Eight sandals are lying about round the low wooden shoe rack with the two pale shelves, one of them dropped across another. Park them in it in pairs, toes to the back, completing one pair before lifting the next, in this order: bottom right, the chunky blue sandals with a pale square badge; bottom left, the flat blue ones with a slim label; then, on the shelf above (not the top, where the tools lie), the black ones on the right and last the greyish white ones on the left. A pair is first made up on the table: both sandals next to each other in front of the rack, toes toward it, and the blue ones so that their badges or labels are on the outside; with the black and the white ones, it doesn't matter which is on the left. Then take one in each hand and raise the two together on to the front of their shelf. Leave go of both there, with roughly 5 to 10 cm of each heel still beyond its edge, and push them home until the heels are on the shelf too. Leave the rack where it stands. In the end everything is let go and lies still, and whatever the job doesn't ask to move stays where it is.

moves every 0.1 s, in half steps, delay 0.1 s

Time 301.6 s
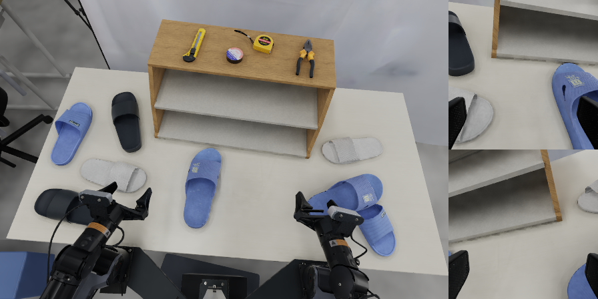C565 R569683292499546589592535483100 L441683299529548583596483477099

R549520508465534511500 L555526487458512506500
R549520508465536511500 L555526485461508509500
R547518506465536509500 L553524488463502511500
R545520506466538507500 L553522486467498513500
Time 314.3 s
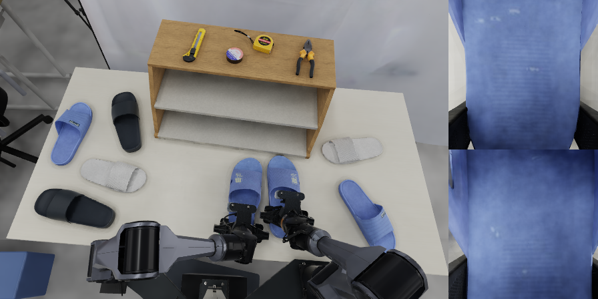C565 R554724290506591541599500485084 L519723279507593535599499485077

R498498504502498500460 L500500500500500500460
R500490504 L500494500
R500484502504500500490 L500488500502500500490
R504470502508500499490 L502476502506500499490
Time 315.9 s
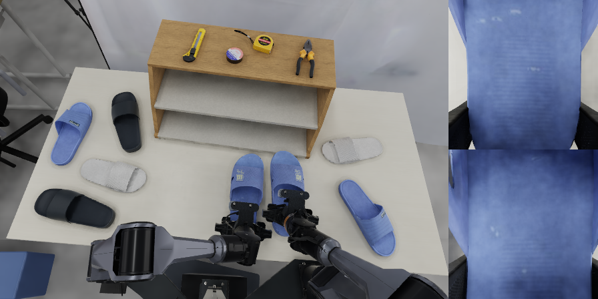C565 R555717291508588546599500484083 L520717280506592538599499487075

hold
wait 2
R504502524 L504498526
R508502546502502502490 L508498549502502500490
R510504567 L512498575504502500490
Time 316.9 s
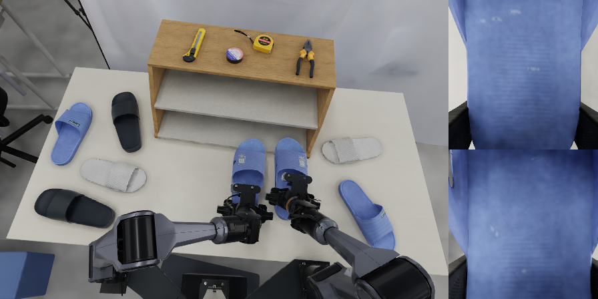C565 R559716305510587548598500480082 L522714294506591541599499486075

R509504578 L521510581
R509504580 L519510583
R507506582 L519510583
R507506578 L518510577
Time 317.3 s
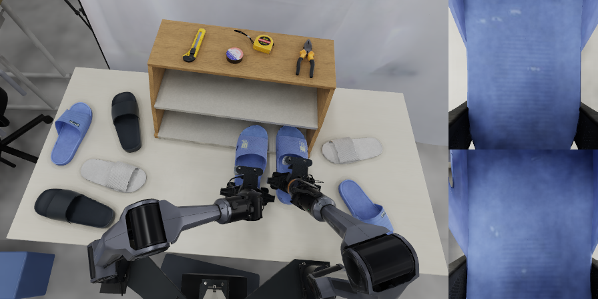C565 R561716318510588547598499481082 L524714308507591542599500485075

R507504578 L516510577
R507504582498498504490 L515508579494500501490
R507504586496498504490 L515510583492500501490
R509508588494500504490 L513512587490498501490
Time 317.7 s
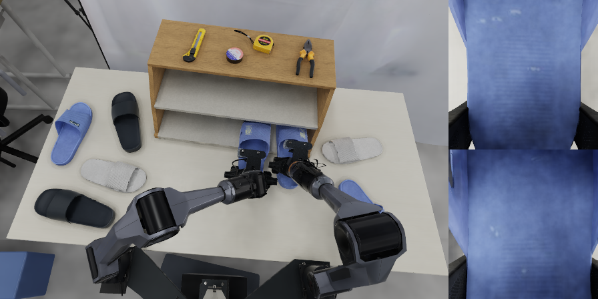C565 R563716331509588546598499482082 L528714321508591541599499484075

R507508558494500504490 L509514557492498501490
R506508550 L506514550494500501490
R506508550 L508512547
R504512544 L511516539
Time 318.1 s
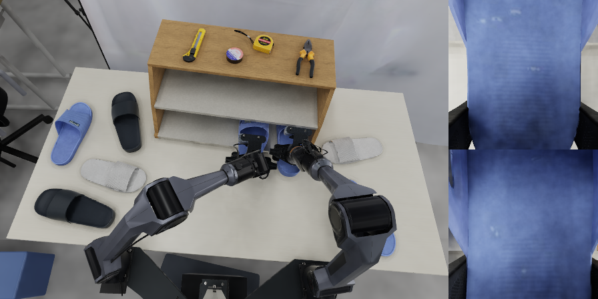C565 R564717342508590542598500482082 L529714332505592538599500485075

R501514534 L508522529
R500512518 L505520516
R499508512 L504516506
R499504510 L504510504
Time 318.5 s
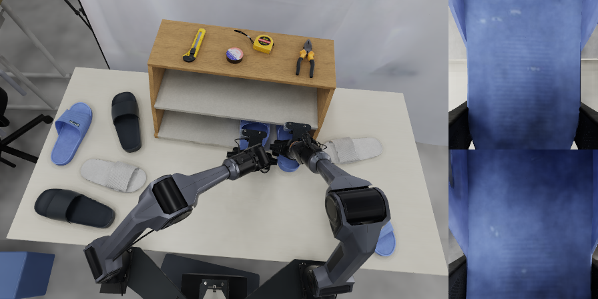C565 R565719345508590542598500482082 L529716336505593538599501484075

R499502510 L506508503
R499502510502500502517 L506508503498498496517
R499502510502500502517 L504508504498498496517
R499502508502500502515 L504506504498498496514
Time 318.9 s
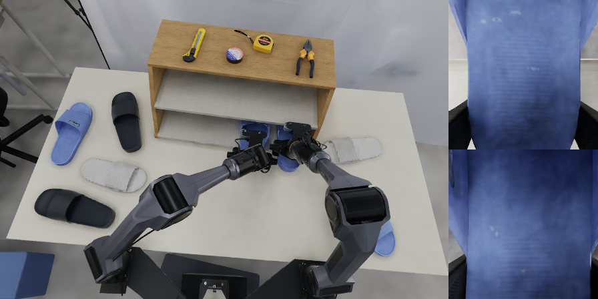C565 R565718346508590543598500482097 L530716336506592538599500485090

R498506500 L500512500
R500510496 L500512498
R499508494 L500510496
R499506494 L498510496
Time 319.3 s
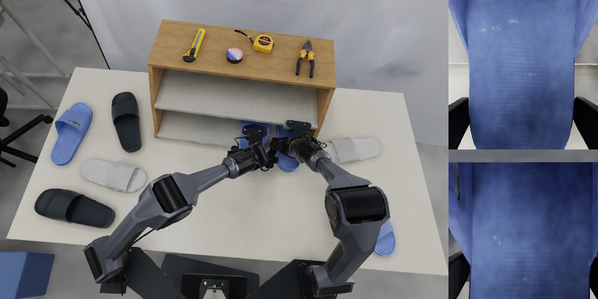C565 R565718347507590544598501482098 L530716337507592537599498485091

R496502474 L493508483500506502500
R492498454498504500500 L487504469504514502500
R486496429498506500500 L484498453510522499500
R483490419500508500500 L488482447516528495500
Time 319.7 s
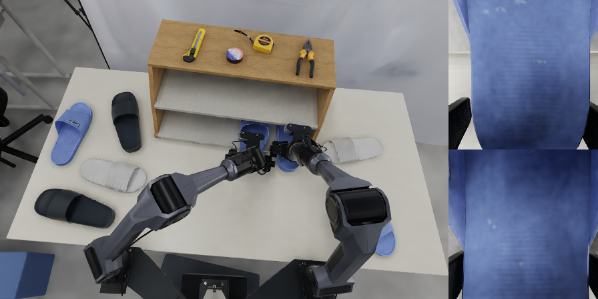C565 R565720342508591542598501480098 L527719333507593536598500482091

R482490425 L494478448516526495500
R484492431502506500500 L496480454515524493500
R485492441 L495482460514520495500
R488492449500504500500 L495484466512518495500
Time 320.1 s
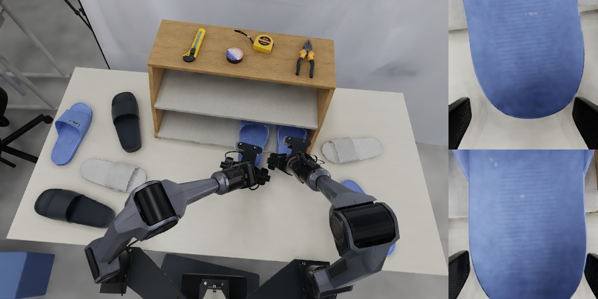C565 R562719330509591541597500477098 L525718325514590540595500468091

R490494457 L498484472510514495500
R493494468500502500500 L500484480508510495500
R496496472500502498460 L501486484506508496460
R496496474502502498460 L501486486506508498460
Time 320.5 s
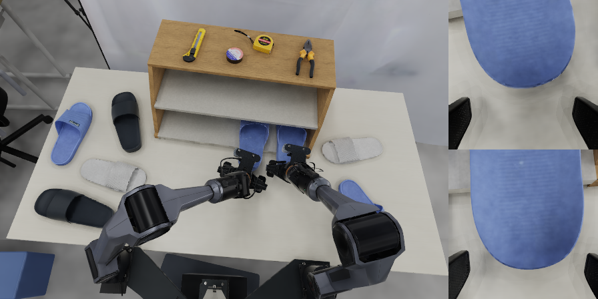C565 R561718324510591541597501475092 L523718321518589542592500462084

R496498474500502498460 L501486486506508498460
R498498474500502498471 L501486486506508498478
R496498476500502498484 L501488486506506496491
R498498476500502498494 L501488486506506496500
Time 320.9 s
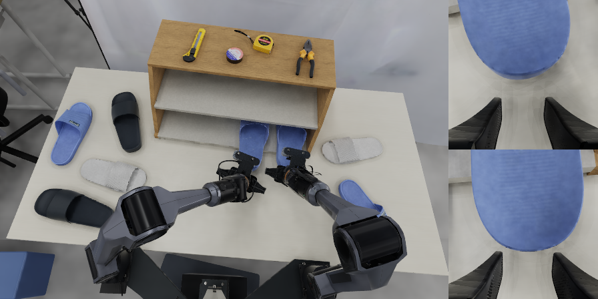C565 R560719321510591541597501474040 L523718319519588543591500458036

R500498480 L501488488506506498500
R501498486 L503486494504504498500
R501496490 L504486496
R501496492 L504484498
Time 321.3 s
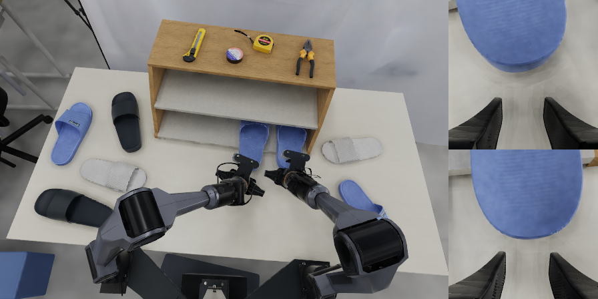C565 R559719319510591541596501473036 L522719317521587544590501456036

R503496492 L504486498
R503496492 L504486498
R503498492 L502488498
R503500494 L502494498
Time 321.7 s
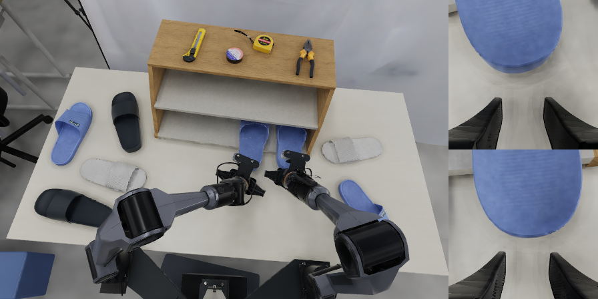C565 R559718319510590541596501473036 L523717317522587544590500456036

R502500498 L500498500
R502500498
hold
hold
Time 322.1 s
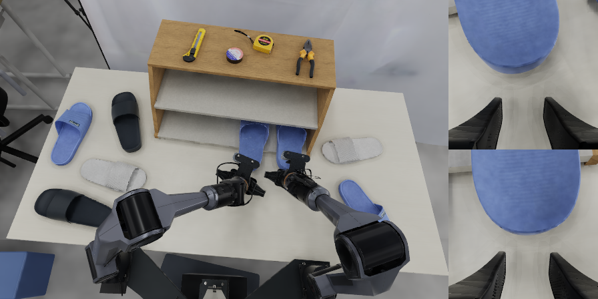C565 R559718318511591541596500474036 L523717317522587545590500456036

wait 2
R504500520 L502498524
R505500538 L504498546
R509500557 L510498569
R510500567 L509504582500498500500
R512502569 L509508584
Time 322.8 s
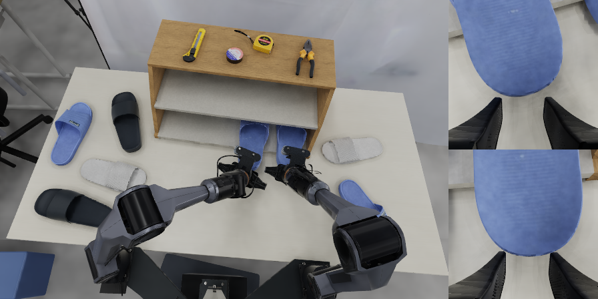C565 R560718325511590541596500474036 L525715326524586545590499456036

R512502571 L507508582
R510500573 L505508584
R510500569 L503508580
R507498556 L499510560
